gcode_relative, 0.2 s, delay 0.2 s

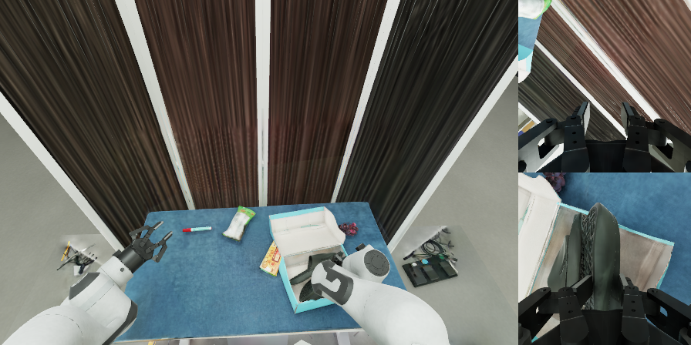R 384 -300 157, 32 3 -95, -76 -60 -27, 29. L 434 341 356, 83 -56 -2, 43 61 67, 38. Camera -42 -16 1154, 69 3 -73, 3 -100 -2

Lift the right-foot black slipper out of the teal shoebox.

T1 G91 G1 X2.2 Y-1.6 Z24.5 A0.4 B1.3 C-1.2 S0.0
T2 G91 G1 X0.0 Y0.0 Z0.0 A0.0 B0.0 C0.0 S37.8
